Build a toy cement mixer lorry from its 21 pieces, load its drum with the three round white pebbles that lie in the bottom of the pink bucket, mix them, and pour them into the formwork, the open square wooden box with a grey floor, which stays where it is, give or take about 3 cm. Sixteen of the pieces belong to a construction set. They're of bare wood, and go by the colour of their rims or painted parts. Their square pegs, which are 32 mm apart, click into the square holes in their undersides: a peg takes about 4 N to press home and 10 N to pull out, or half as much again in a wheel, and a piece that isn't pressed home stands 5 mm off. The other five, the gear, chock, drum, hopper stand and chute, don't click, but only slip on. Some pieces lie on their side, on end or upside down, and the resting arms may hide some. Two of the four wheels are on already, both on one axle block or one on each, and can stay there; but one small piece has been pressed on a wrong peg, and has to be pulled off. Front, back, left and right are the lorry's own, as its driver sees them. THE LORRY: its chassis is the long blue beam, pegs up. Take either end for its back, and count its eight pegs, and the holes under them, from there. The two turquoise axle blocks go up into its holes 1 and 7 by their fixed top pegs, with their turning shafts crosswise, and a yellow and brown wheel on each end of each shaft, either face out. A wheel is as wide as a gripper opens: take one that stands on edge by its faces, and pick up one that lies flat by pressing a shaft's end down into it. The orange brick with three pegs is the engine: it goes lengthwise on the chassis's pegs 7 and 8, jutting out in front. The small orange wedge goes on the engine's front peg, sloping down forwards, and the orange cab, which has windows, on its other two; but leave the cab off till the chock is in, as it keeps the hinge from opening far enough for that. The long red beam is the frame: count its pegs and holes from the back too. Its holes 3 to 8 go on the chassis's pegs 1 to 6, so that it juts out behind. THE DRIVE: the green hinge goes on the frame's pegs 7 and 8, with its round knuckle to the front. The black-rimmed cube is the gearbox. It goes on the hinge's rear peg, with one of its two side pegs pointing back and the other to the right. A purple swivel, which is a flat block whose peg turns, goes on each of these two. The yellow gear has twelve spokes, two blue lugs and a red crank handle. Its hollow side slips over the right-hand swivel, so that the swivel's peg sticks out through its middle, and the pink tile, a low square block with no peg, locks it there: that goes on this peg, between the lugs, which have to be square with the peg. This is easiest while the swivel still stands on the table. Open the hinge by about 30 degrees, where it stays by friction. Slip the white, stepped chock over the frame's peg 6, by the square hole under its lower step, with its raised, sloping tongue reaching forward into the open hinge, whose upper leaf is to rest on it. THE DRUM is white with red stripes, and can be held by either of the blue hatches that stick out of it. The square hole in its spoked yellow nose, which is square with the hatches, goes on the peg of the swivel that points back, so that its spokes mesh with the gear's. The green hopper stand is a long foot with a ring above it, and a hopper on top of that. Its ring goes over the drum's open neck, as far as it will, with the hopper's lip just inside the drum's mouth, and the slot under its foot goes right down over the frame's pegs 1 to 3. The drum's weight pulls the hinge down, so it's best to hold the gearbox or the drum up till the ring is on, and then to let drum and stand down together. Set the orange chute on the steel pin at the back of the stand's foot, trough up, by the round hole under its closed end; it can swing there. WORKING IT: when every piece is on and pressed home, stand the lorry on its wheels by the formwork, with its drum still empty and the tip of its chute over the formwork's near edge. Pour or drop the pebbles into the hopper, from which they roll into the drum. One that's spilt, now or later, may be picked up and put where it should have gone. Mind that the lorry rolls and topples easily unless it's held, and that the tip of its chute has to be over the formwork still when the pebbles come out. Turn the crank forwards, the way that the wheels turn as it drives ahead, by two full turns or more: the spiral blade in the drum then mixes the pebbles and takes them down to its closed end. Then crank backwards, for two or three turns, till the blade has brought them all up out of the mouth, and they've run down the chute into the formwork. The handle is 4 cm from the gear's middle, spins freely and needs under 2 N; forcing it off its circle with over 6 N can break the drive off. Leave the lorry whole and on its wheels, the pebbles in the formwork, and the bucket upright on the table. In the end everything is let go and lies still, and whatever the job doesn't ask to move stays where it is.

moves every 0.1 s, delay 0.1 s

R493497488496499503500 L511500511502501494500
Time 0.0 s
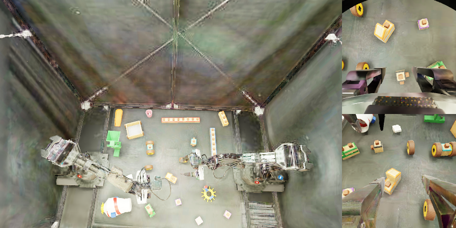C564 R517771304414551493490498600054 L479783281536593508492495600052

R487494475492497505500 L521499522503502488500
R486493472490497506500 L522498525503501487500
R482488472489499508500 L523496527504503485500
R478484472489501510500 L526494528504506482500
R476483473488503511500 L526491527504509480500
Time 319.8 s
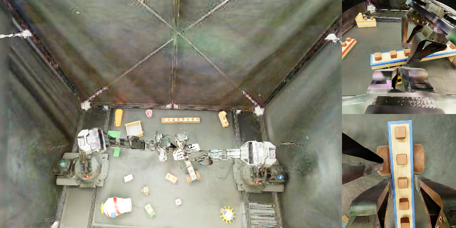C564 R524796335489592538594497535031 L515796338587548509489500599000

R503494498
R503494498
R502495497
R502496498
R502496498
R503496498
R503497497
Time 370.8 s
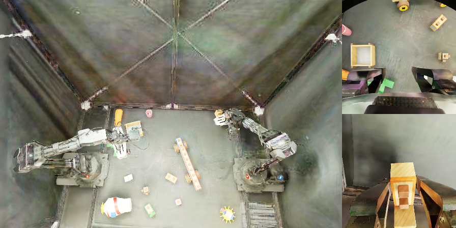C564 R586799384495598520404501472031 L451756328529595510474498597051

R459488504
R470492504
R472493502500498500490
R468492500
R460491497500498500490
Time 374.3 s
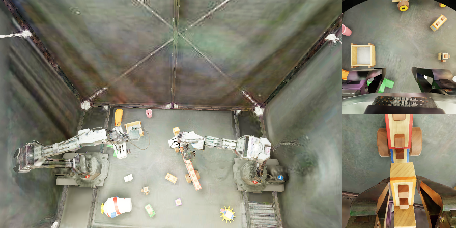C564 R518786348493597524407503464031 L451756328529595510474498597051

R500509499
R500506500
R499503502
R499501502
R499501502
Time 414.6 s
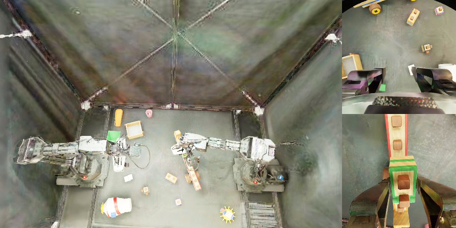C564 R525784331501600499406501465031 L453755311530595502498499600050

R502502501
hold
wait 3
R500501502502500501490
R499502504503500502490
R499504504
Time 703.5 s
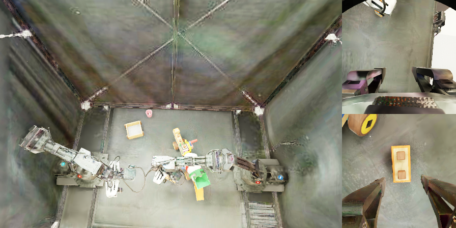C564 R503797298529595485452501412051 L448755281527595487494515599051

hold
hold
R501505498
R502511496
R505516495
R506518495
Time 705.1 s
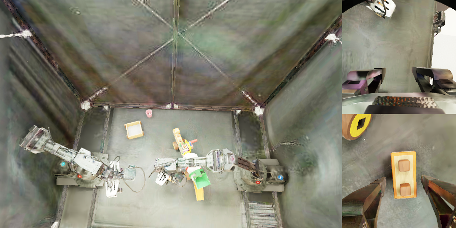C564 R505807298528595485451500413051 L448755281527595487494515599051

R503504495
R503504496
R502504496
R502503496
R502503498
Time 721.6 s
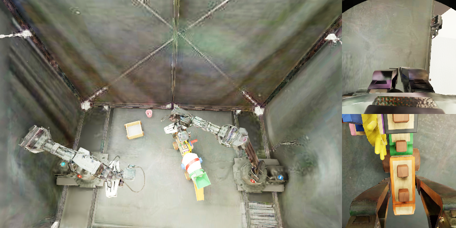C564 R518785351512595471407501464031 L449753280530594487495516599000

R517490505502511501490
R524490508502515501490
R533490512502520501490
R538490512502523501490
R542490509502525501490
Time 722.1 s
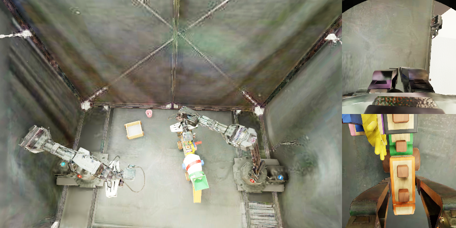C564 R527785352508595470402502481031 L449753280530594487495516599000

R542490506502525502490
R541490501502524502490
R540490498502524502490
R539491494501524502490
R537492491501524502490
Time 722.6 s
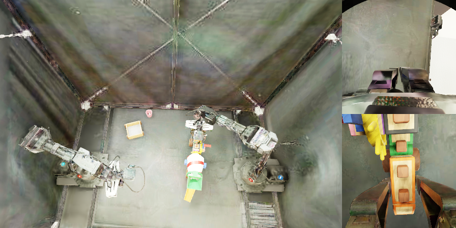C564 R548785352497596471402503521031 L449753280530594486495516599000

R537492488501524502490
R536492485501524502490
R534493482501524502490
R533495480501524502490
R528495475500524502490
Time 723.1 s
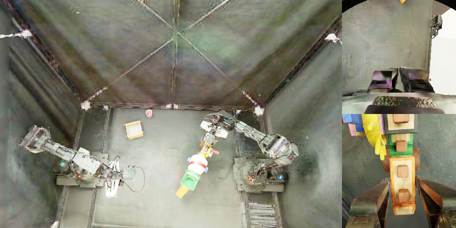C564 R565783345487596476416503553031 L449753280530594487495516599000

R526496472500524502490
R512496466500521502490
R501497462500519502490
R493497470500513502490
R485498471500509501490
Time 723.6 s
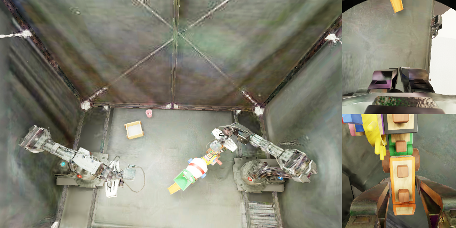C564 R571783331481596482435501576031 L449753280530594487495516599000

R478498471499508501490
R480499476500505501490
R484499474500508501490
R488499468500512501490
R492498466500514501490
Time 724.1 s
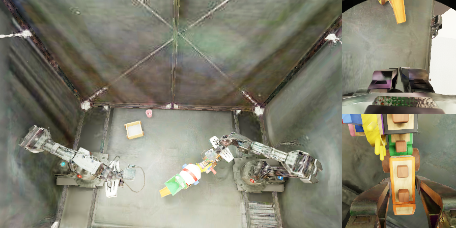C564 R566783319479597484446502584031 L449753280530594487495516599000

R497498467500514501490
R502498471500514501490
R505499473500514501490
R505499476500513501490
R504499477500512501490
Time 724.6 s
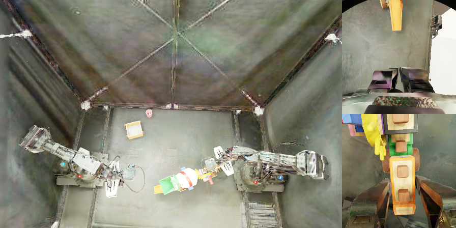C564 R568783306476597490467501594031 L449753280530594486495516599000

R503499478501512501490
R502499479501511501490
R501499480500511500490
R500499481500510500490
R499499481501510500490
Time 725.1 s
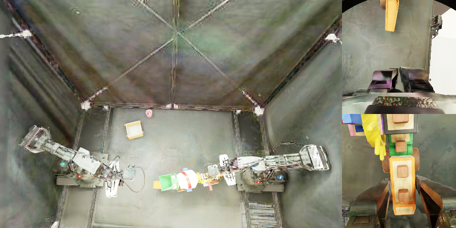C564 R570783296475597495485501599031 L449753280530594486495516599000

R499499481501510500490
R498499481501510501490
R498499481501510500490
R496499479501511500490
R494498478501512500490
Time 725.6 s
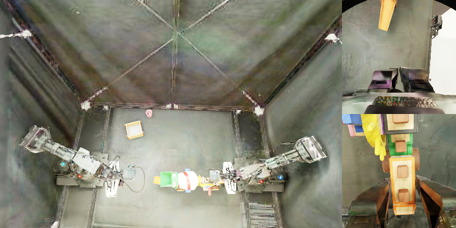C564 R571783289475597500501500600031 L449753280530594486495516599000

R491497475501513501490
R490497474502513501490
R488496471502515501490
R486496469501516501490
R483496465501518502490
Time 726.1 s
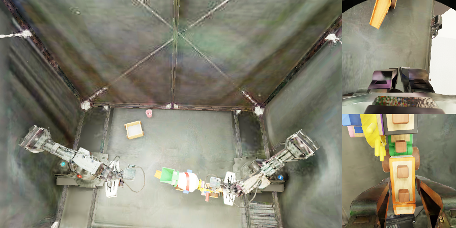C564 R570783276476597508526499597031 L449753280530594486495516599000

R480496462501519502490
R476496461501520502490
R473496462501521502490
R466496468501521502490
R460496475501521501490
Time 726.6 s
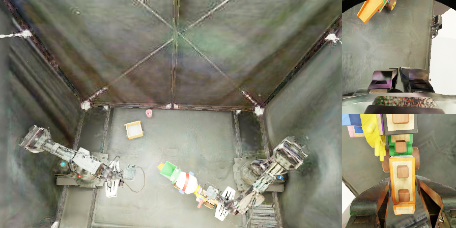C564 R562784262480597517556497583031 L449753280530594486495516599000

R469496484500514501490
R467496498500510502490
R463496507500509502490
R466495508500507502490
R467495515500504502490
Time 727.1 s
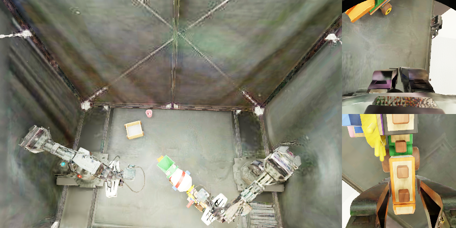C564 R550784260483596520569497572031 L449753280530594486495516599000

R466496520
R470495519
R469496521
R467495523
R471495520
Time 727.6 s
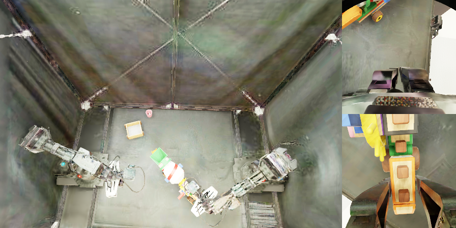C564 R539784270484597521570496571031 L449753280530594486495516599000

R470496522
R467495523499501503490
R471495520
R469495522
R467495524
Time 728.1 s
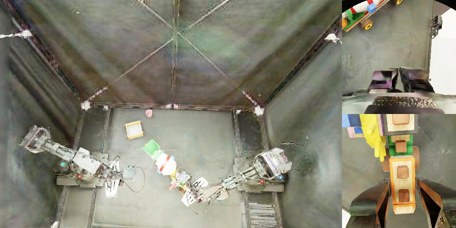C564 R530784279484597520571497571031 L449753280530594486495516599000

R471494520
R470494522
R469494523
R471494522
R474494519
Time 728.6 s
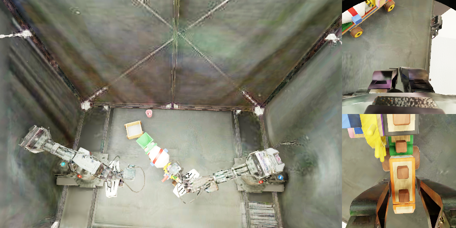C564 R519785290485597520571497570031 L449753280530594486495516599000

R477493516
R479493514
R482493510
R484493508
R486494507
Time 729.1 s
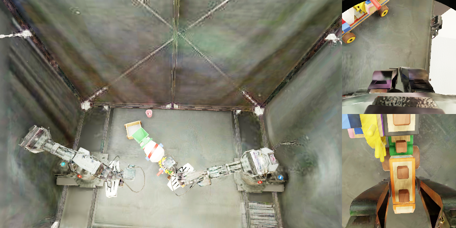C564 R513785296484597519571497570031 L449753280530594486495516599000

R486493506
R488493505
R490495501502499504490
R493498499503499505490
R494499498504499505490
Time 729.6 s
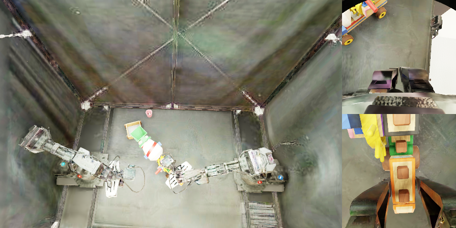C564 R511785298483596521571497570031 L449753280530594486495516599000

R496499497503499504490
R497498494501499503490
R498498495
R498498494
R498499494
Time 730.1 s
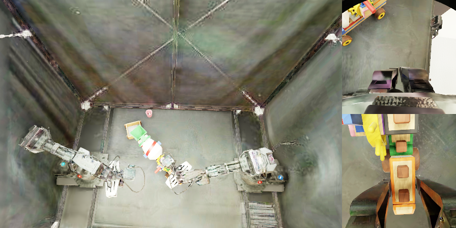C564 R510785299481595523571498570031 L449753280530594486495516599000

R497498494
R498499494
R498498494
R498498494
R498499494
R497497494
R498498494
R498499494
R497498494
R498498494
R498498495 L510497511504503500514
R499498496500500501490 L520494521509506500510
R500498497 L525492528512506501507
R500497497 L526491531512507501509
R500497498501501501490 L526491532512507502510
R501497498 L525491533511506502506
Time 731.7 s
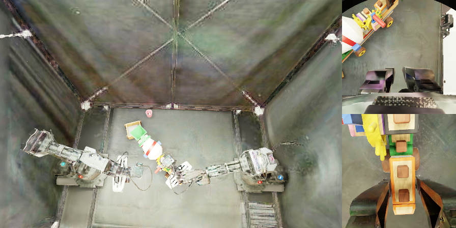C564 R511785299481595523571498570031 L459751291528596499506500600018

R501497498 L523491534511507503511
R501496498 L522491536511507504511
R501496498 L522491537510507505506
R500496498 L519492539510506505511
R500496498 L517493540509506506510
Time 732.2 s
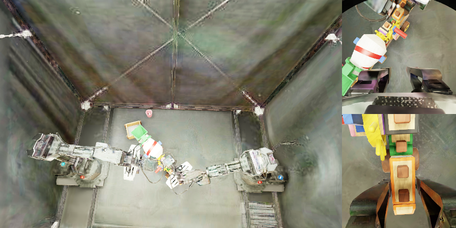C564 R511785299481595523572498569031 L469749306521597512519484597033

R500496499 L516492540509506506506
R500496500 L514493541508506506511
R499496499 L512493541508505507510
R499497501 L511493542508505507506
R498496501 L509494542507505508505
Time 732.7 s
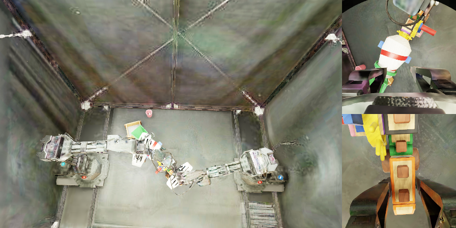C564 R511785298481595523572498570031 L476747324512597522532475591047

R498497502 L507494543506505508505
R498497502 L505494543506505508500
R498497502 L503494544505505508500
R499497501 L500495544504504509500
R499498501 L499495544504504509500
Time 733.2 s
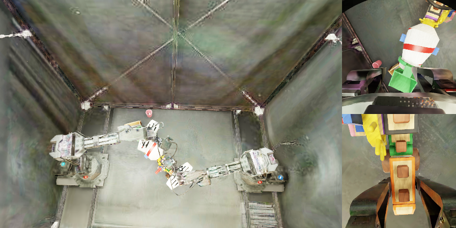C564 R511785298481595523572497570031 L479747343501596530545473585051

R499498500 L497496543504504509500
R499498500 L497497542503504509500
R499498500 L496498541502504509500
R499498500 L496505539502503509500
R499498500 L498512537502503508500
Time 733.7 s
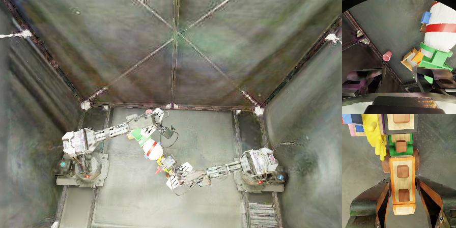C564 R511785298481595524572497570031 L478749361488593534555478580051

R499498500 L499514533502503507500
L500518530501503506500
L500522527501502506500
L501526526501502506500
L500515517501502503500
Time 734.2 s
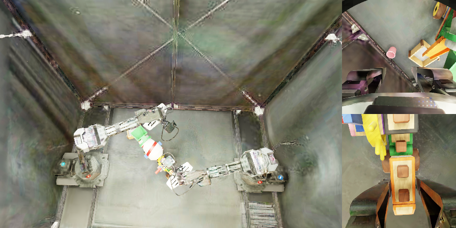C564 R511785298481595524572497570031 L479761374478591535562485577051

L498515518500502503500
L497519521500503504500
L496526525500503506500
L494528525500503506500
L494528524499503506500
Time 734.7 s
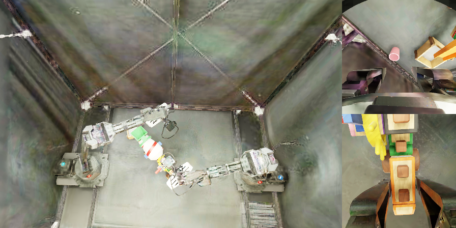C564 R511785298481595524572497570031 L479773383473589536566490574051

L493528523499503506500
L491528522499503506500
L490525520499503505500
L491521516499502504500
L491516513499502504500
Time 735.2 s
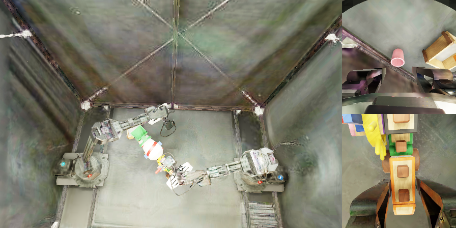C564 R511785298481595524572497570031 L476787392467588535570498571051

L491512510
L492508508
L493505505
L493503505
L493503504
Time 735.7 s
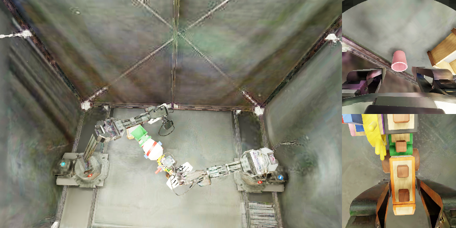C564 R511785298481595524572497570031 L475793395466587535571500570051

L493502504500500501500
L493502504
L493501504
L494499502
L496496501
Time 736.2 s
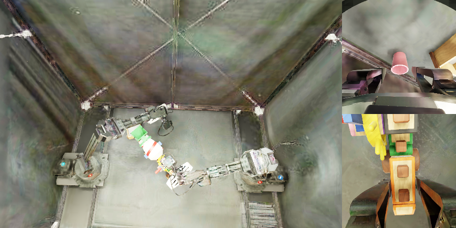C564 R511785298481595524572497570031 L474796396465587535572501570051

L496495500
L496495501
L496495500
L496494500
L497494500
L499493501
L500492501
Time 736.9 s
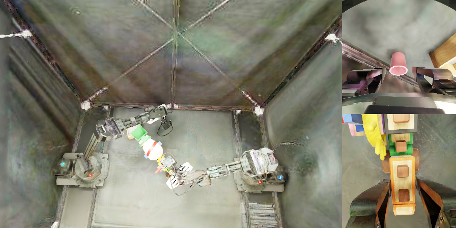C564 R511785298480595524572497570031 L472797396464587535572502570051

L500493501
L500495500
L500498500
hold
hold
